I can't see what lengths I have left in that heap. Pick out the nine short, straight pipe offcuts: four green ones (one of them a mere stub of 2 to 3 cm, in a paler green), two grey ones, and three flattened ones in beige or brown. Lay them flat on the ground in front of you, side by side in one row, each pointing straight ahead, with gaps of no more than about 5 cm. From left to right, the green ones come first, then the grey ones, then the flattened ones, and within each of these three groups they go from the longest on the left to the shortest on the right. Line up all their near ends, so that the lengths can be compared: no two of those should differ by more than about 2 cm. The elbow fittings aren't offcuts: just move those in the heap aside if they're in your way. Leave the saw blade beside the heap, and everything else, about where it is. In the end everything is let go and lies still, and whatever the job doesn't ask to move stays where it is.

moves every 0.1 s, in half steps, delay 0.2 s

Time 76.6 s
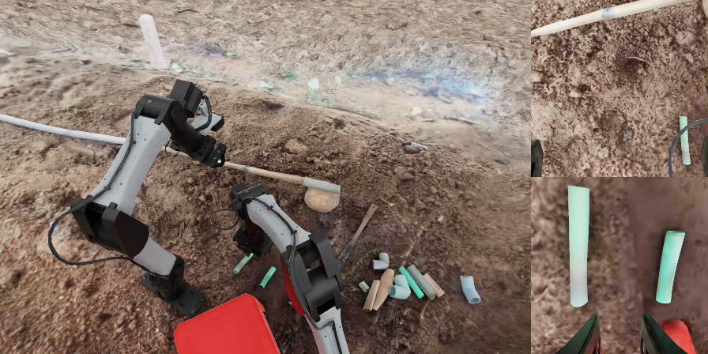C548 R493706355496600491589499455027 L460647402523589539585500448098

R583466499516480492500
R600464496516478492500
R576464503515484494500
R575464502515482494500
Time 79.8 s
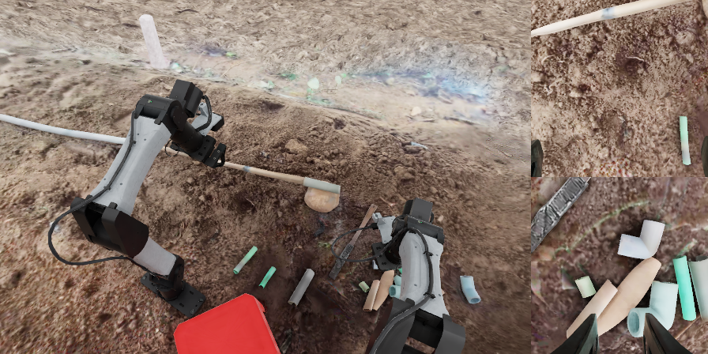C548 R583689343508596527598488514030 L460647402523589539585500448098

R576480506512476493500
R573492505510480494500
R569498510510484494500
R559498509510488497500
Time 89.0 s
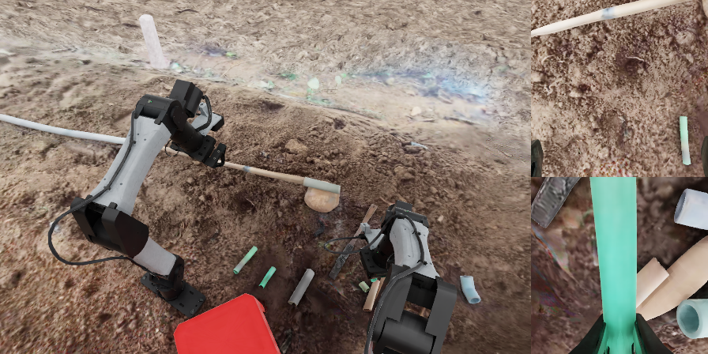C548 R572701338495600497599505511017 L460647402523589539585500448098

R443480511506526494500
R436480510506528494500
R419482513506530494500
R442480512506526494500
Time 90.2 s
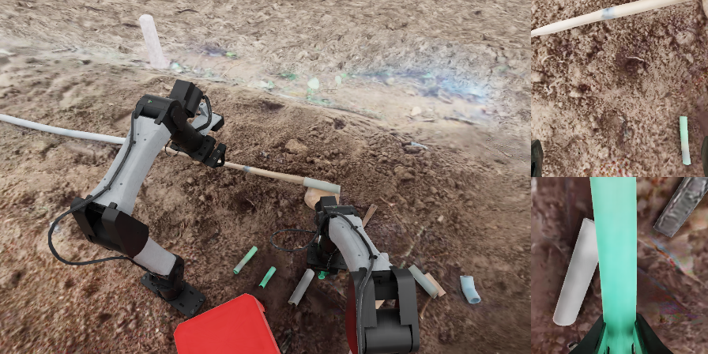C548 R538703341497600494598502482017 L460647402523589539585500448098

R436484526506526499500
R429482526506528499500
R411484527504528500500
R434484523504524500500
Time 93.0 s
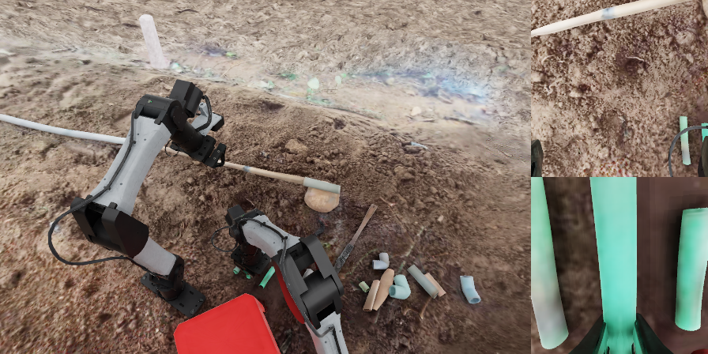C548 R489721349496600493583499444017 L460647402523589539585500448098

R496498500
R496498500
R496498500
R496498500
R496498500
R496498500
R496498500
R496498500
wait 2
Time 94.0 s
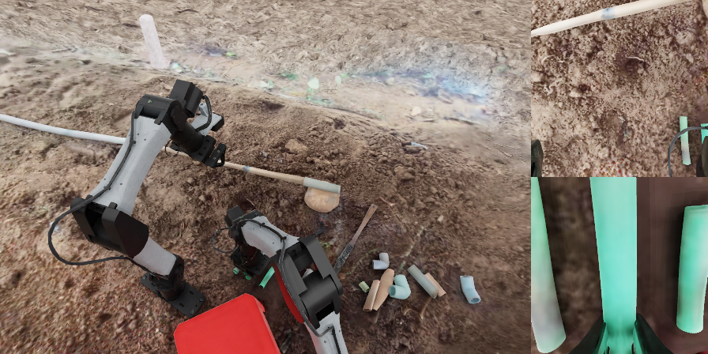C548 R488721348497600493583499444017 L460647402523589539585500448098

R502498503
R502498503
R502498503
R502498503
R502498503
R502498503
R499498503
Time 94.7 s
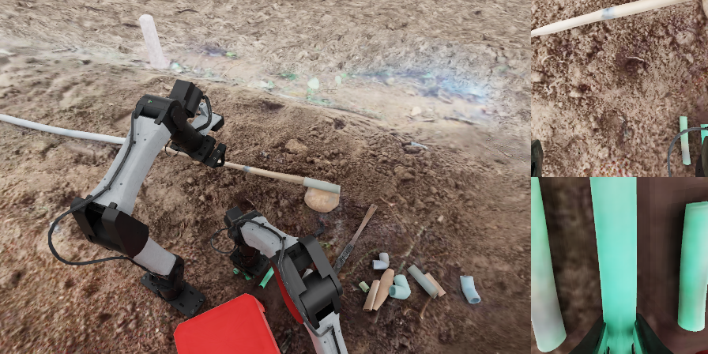C548 R488721348497600493583498444017 L460647402523589539585500448098

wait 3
R498504501
R498510501
R500510500
R502514496
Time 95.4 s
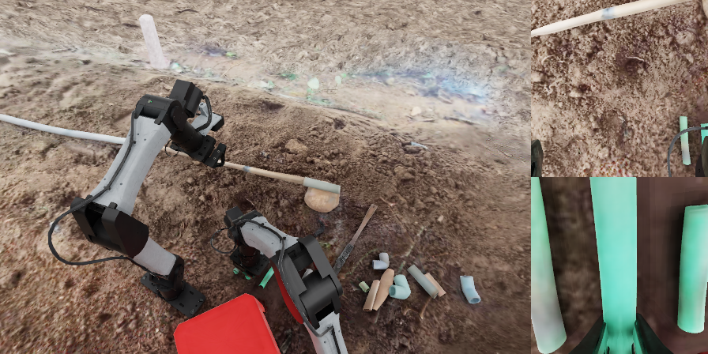C548 R488722349497600494583499444017 L460647402523589539585500448098

R504518495
R505518492
R505520492
R505522492
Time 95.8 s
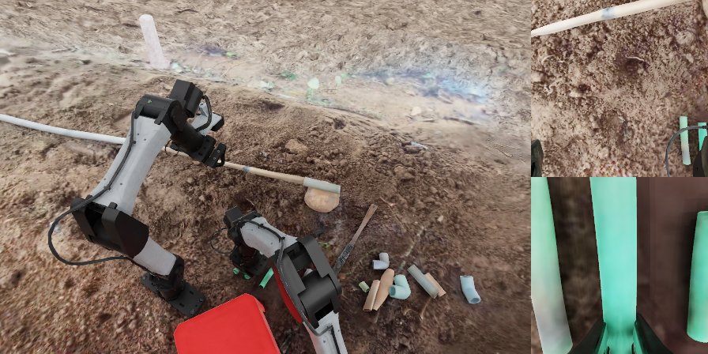C548 R488723349497600495583500444017 L460647402523589539585500448098

R500500500500500500500
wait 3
R500500500500500500514
R500500500500500500511
R500500500500500500506
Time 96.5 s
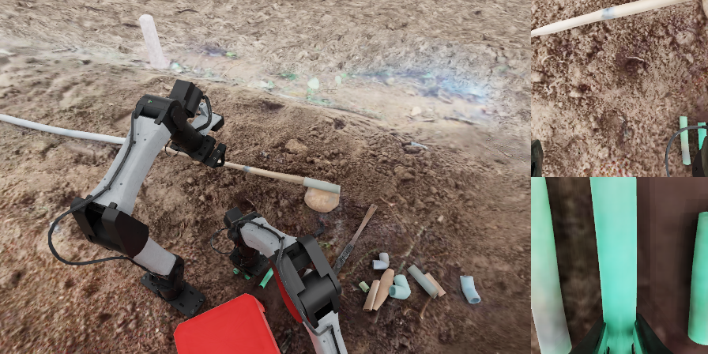C548 R488723349497600495583500444021 L460647402523589539585500448098

hold
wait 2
R491468512
R484436524
R492404526504494502500
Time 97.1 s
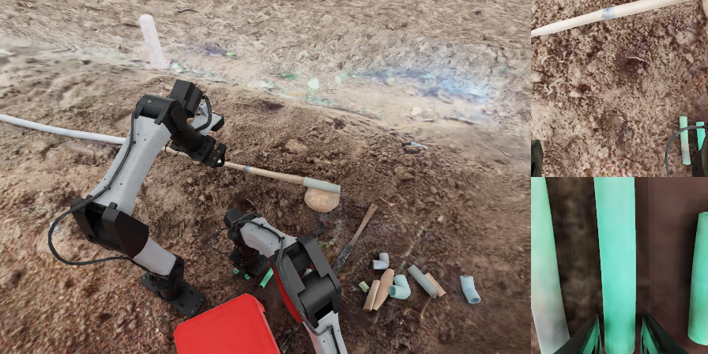C548 R488723349497600494583499444028 L460647402523589539585500448098

R506390522508490505500
R539410507507484503500
R560418511511480507500
R581422510514478508500
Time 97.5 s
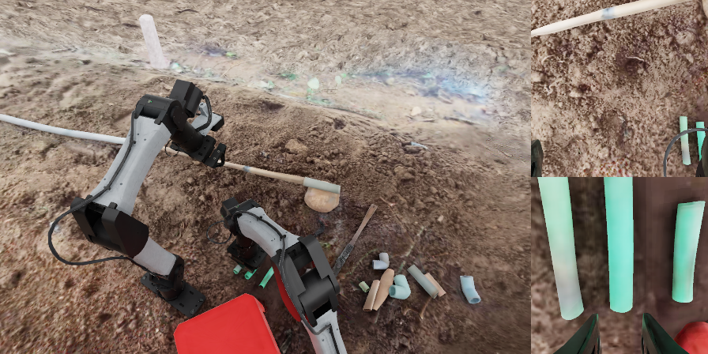C548 R488712349500600490585495447028 L460647402523589539585500448098

R572444504509484504500
R572462496505480501500
R580474490503478501500
R593474489504476502500
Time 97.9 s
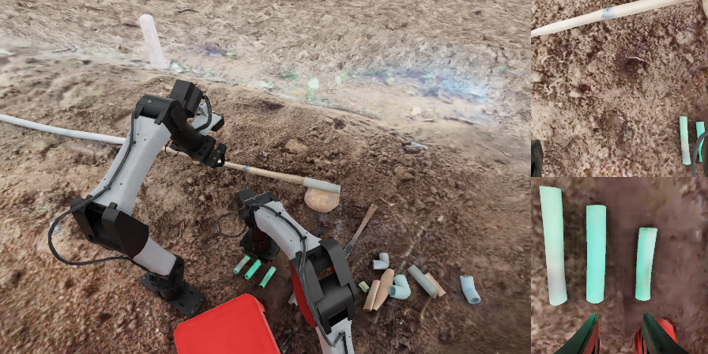C548 R498705351498600495588500453028 L460647402523589539585500448098

R574468495507480503500
R572466499509476504500
R576470499508474502500
R591472497508472502500
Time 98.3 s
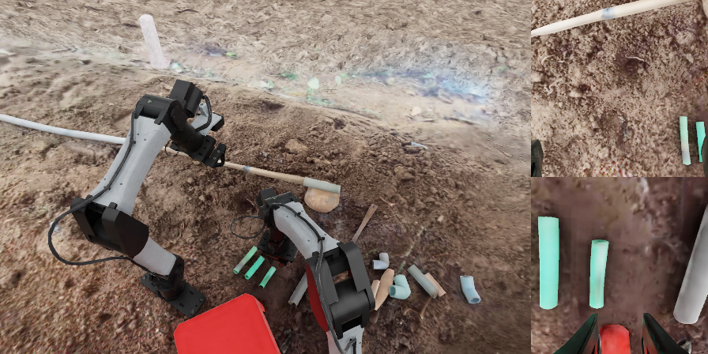C548 R510704349498600493592499461028 L460647402523589539585500448098

R572474499508478502500
R571472497508474502506
R575472497508472502506
R591470497508470502500
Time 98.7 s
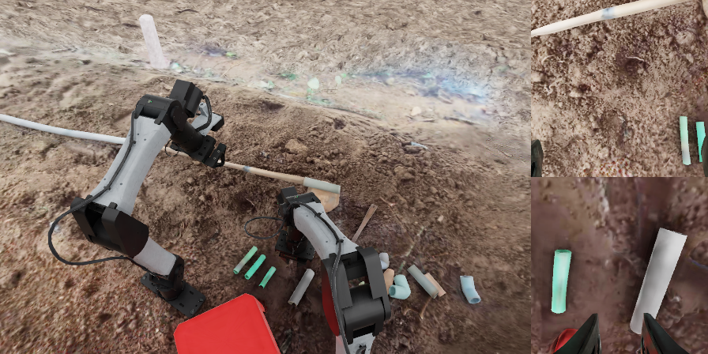C548 R522703349499600494595499470031 L460647402523589539585500448098

R572472499508476502500
R571472497508472502500
R576474494505470501500
R589472493505468501500
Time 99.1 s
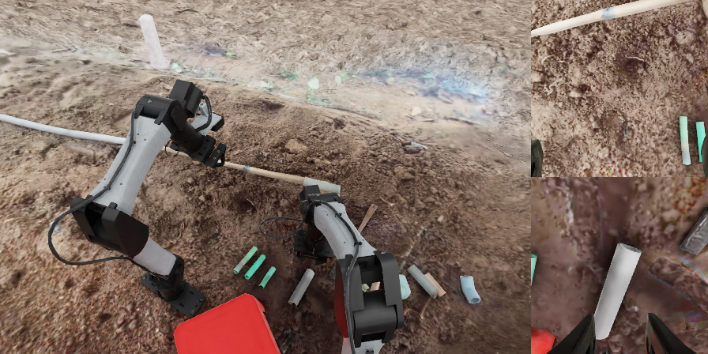C548 R534701349498600495598501480033 L460647402523589539585500448098

R569472491505474501500
R567470491505472501500
R574468491508470502500
R589466493508470502500
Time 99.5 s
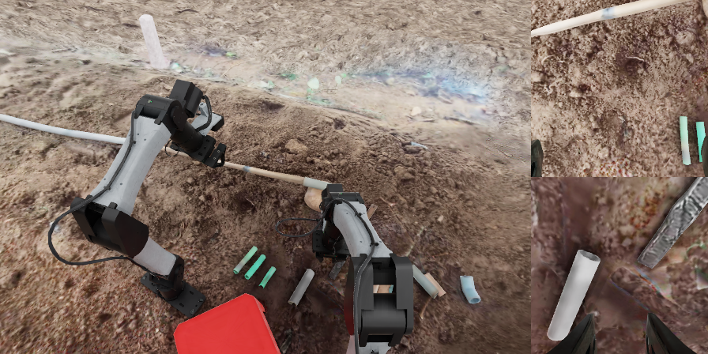C548 R545700349499600496600501491033 L460647402523589539585500448098

R567468495508474502500
R564464499510472501507
R572462504510470501507
R589458505512470500500
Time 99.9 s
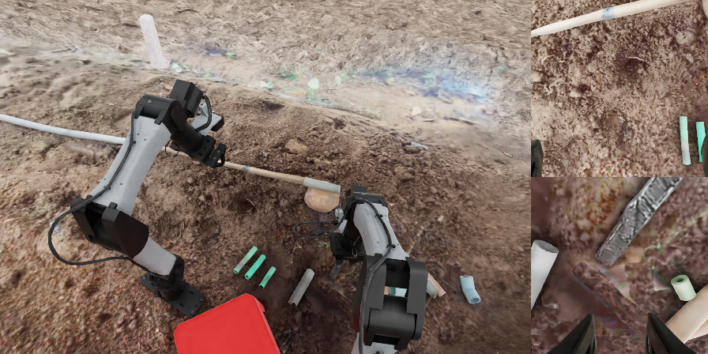C548 R557700347498600495600502501037 L460647402523589539585500448098

R569464506512474500500
R567472502507472500500
R573476501505472501500
R591476504505472501500
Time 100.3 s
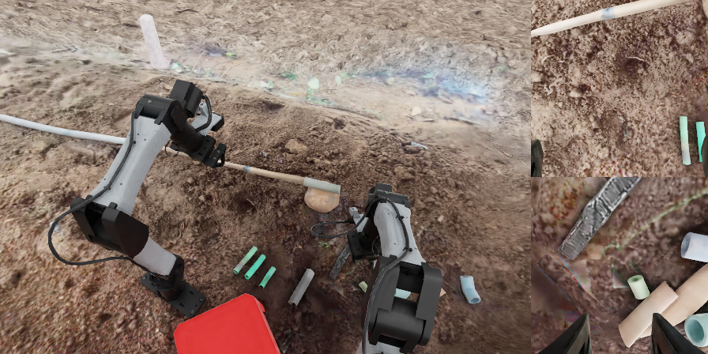C548 R569696347499600498599502512040 L460647402523589539585500448098

R568482501505476501500
R567482502505474501500
R571480502505472501500
R590478502505472501500
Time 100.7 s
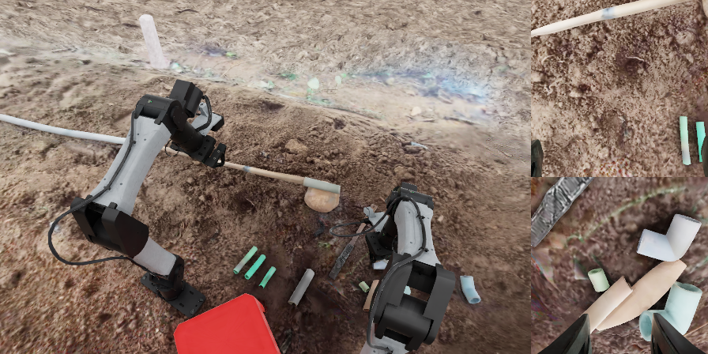C548 R581695347499600499598501522040 L460647402523589539585500448098

R567482499504478502500
R566486500505478501505
R572486499505476501505
R579488499505478501500
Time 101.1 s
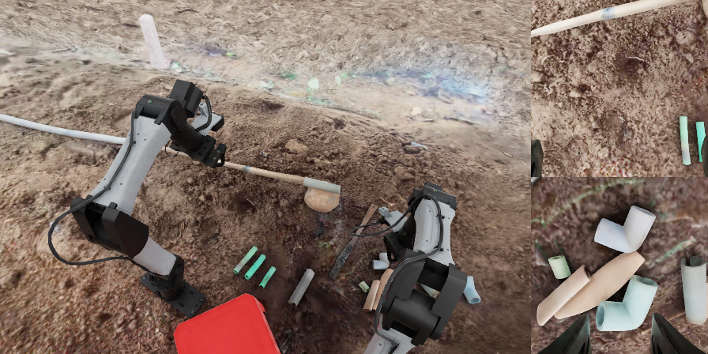C548 R593693348499600499595501531042 L460647402523589539585500448098

R584496496507480503500
R578504498507480503500
R560502499505484504500
R544510499505488504500
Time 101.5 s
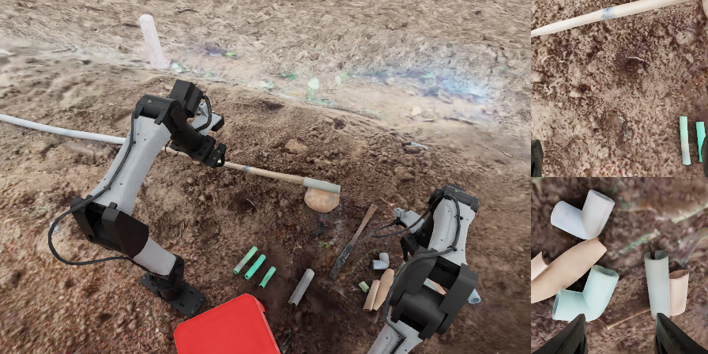C548 R605694347500600500593500537044 L460647402523589539585500448098

R534514503507490503500
R531516500507494503500
R527508502507496503500
R520508502507498503500
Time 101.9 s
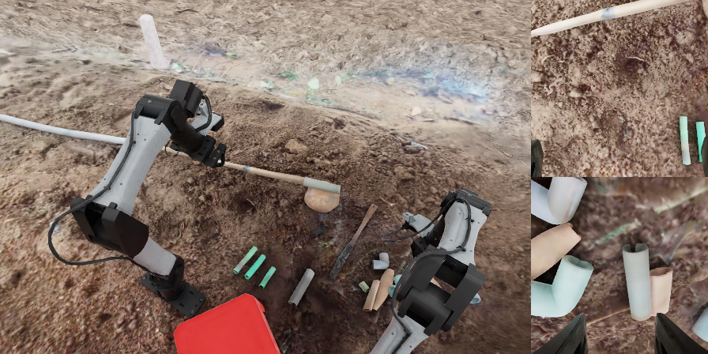C548 R611698347499600499591502542044 L460647402523589539585500448098

R515506505507498503500
R512508504507498503500
R510512501507500503500
R509510499505500504500
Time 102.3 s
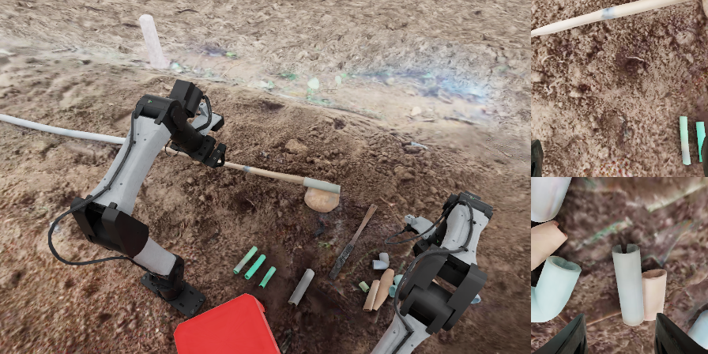C548 R613700347499600499590501543044 L460647402523589539585500448098

R502516492503500505500
R501520490501500506500
R498516489501500506500
R499508491501500506500
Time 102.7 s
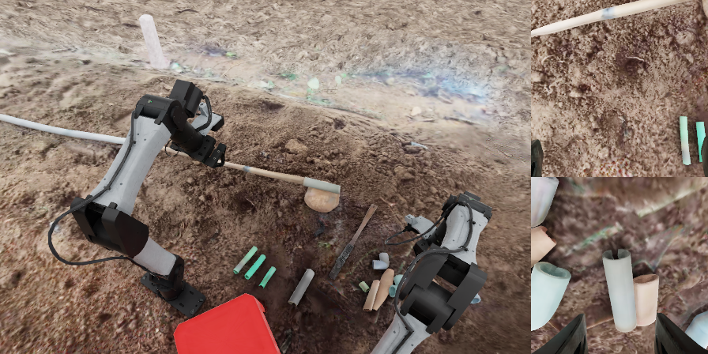C548 R615702348500600501590500543044 L460647402523589539585500448098

R501504490501500506500
R502504492501500506500
R502504492501500506500
R502504492501500506500
R502504492501500506500
R502502492503500505500
R500502493
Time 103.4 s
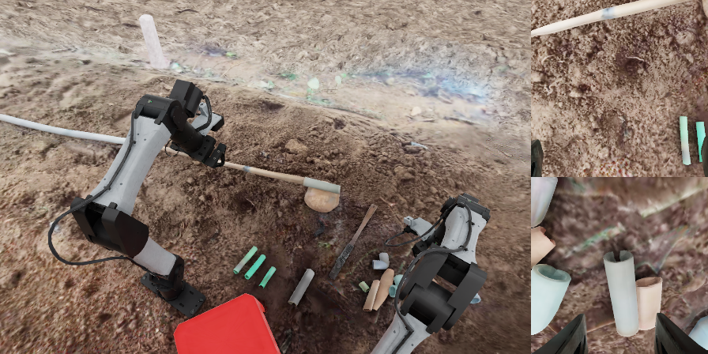C548 R615703348500600500590500543044 L460647402523589539585500448098

R495502496
R495500499
R496498500
R496498500
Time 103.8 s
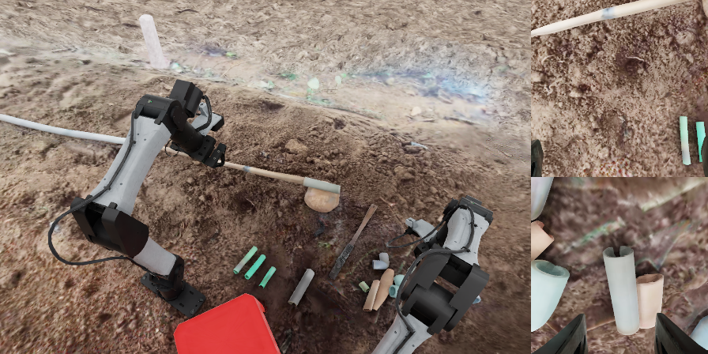C548 R615704347499600500590501543044 L460647402523589539585500448098

R496498500
R496498500
R496498500
R496498500
R498496501
R500496500
R500494500
R502496499
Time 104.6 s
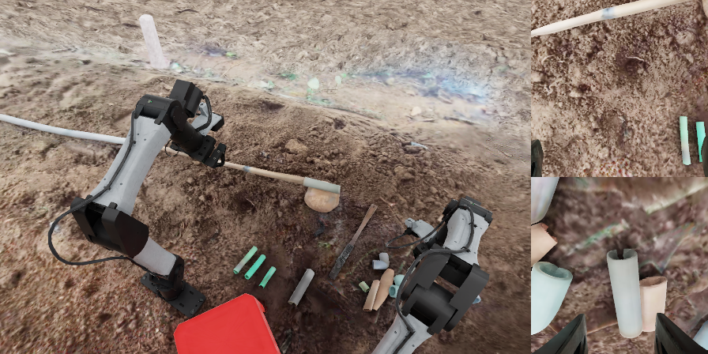C548 R614704347497600501590502543044 L460647402523589539585500448098

R502494499
R502494499
R502494499
R500494500
R503494501
R503510501503496501500
R504526500505490501500
R503548498507484503500
R500554496506482506500
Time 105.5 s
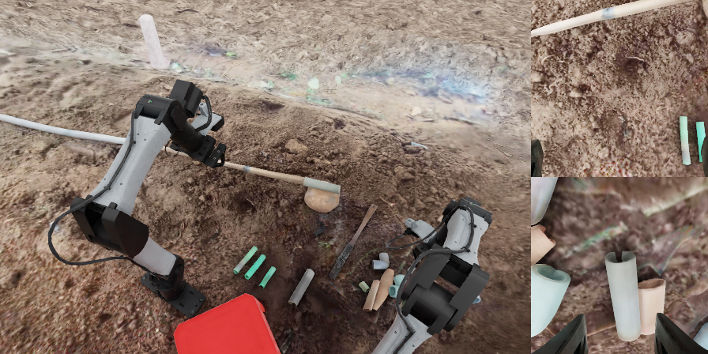C548 R615706348498600503589501545044 L460647402523589539585500448098

R498542497503484505500
R496540498502490503500
R497540499500494504500
R495542496
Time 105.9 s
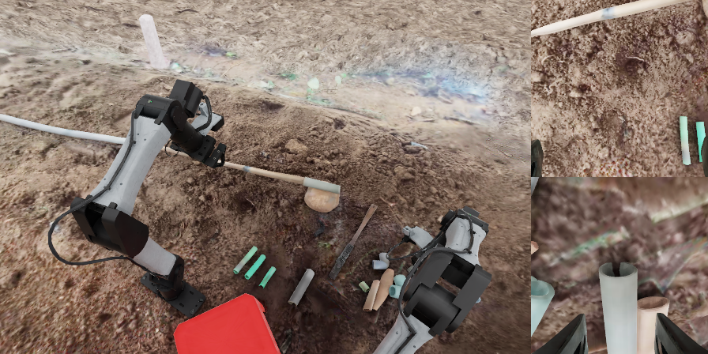C548 R616713347497600506586500551044 L460647402523589539585500448098

R496532498
R496528498
R497524499
R497526499
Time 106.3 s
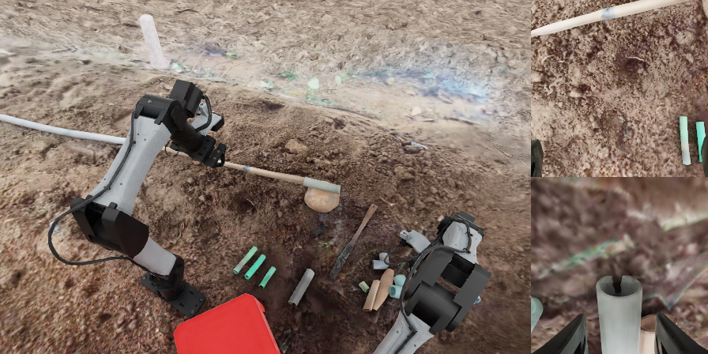C548 R615718347495600506585501552044 L460647402523589539585500448098

R496528498
R496526498
R496526498
R496520498
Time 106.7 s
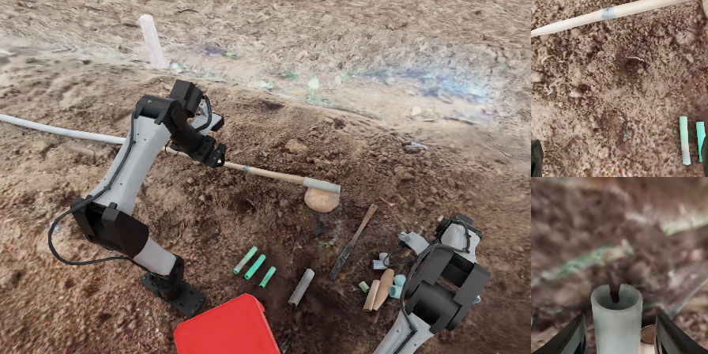C548 R615720348495600506585501552044 L460647402523589539585500448098

R496514498
R496510498
R497508499
R497510499
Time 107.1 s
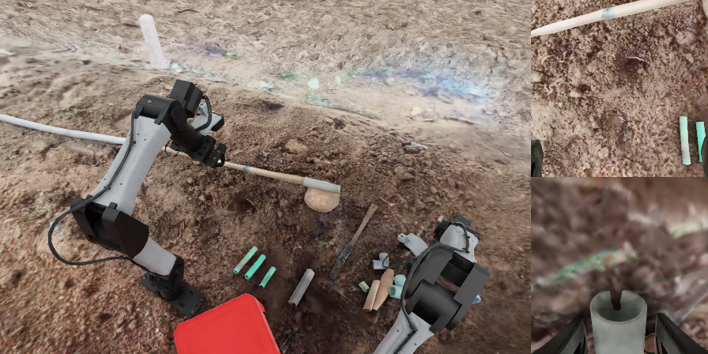C548 R615722347495600506585501552044 L460647402523589539585500448098

R497510499
R497510499
R497508499
R497508499
R497508499
R497508499
R497508499498500501494
R497508499498500501494
R497508499498500501488
R497508499498500501488
R497506499498500501488
R497506499500500500488
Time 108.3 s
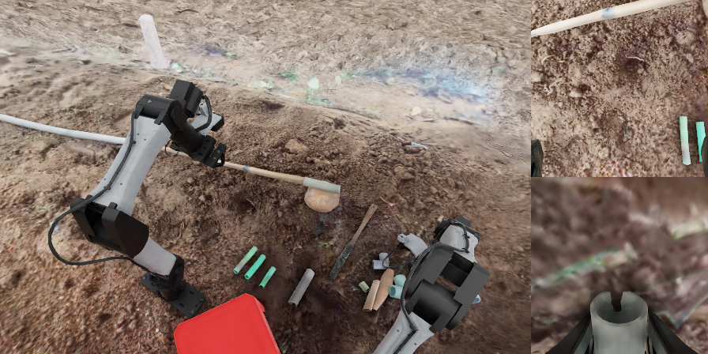C548 R615722347495600506585501552029 L460647402523589539585500448098

R497506499500500500488
R497506499498500501494
R497506499498500501494
R506478510500500500494
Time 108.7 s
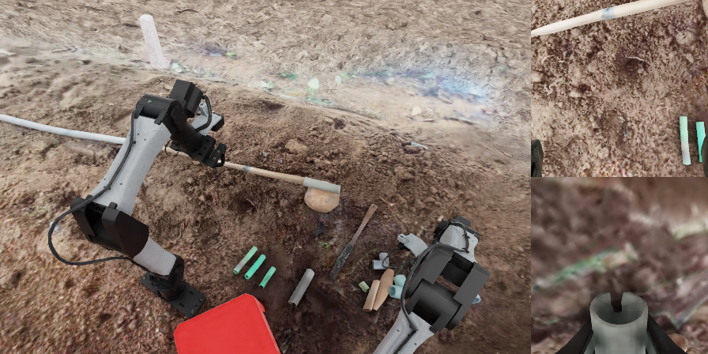C548 R615722347495600506585502552027 L460647402523589539585500448098

R517450520500500500504
R519416524
R520392525506500494500
R500380512506508494500
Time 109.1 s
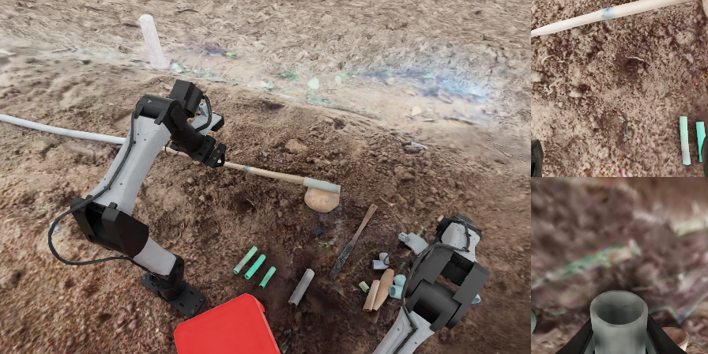C548 R615719347492600503585505552027 L460647402523589539585500448098

R485372502505514492500
R459392497507522491500
R445408498511530487500
R421430493507532489500
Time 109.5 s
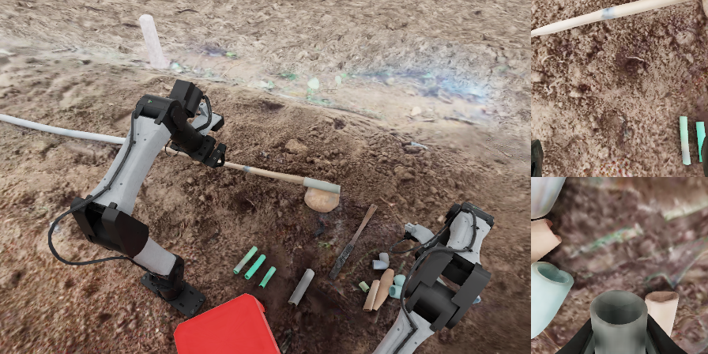C548 R613705346490599500588509548027 L460647402523589539585500448098

R439456495502526492500
R441474491500530493500
R436484487500534493500
R423482481500536493500
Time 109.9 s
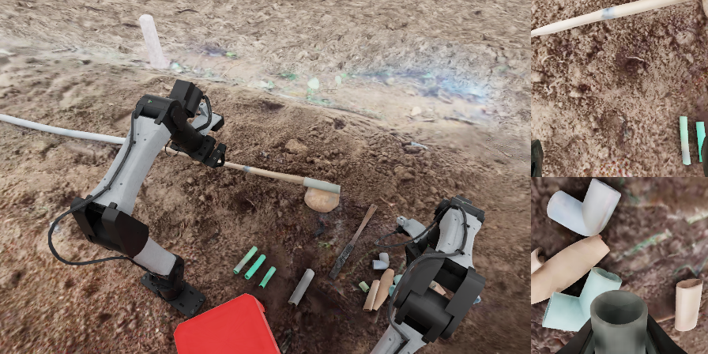C548 R603700345493600503592506538027 L460647402523589539585500448098

R419478485502540492500
R419478485501544490500
R432480487499542491500
R432482487499544491500
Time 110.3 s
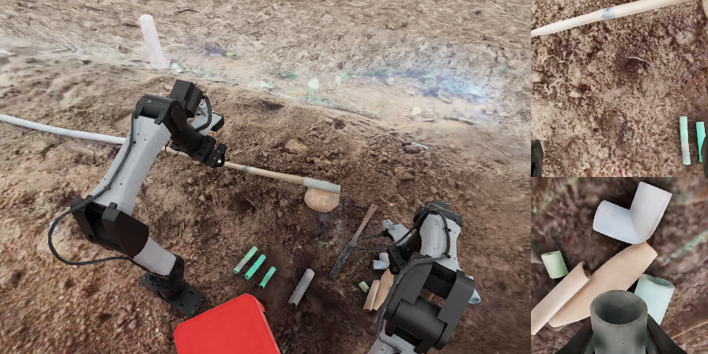C548 R590702342493600501597506524027 L460647402523589539585500448098

R429484486501546490500
R436484487502542492500
R435482488502544492500
R432486487502548492500
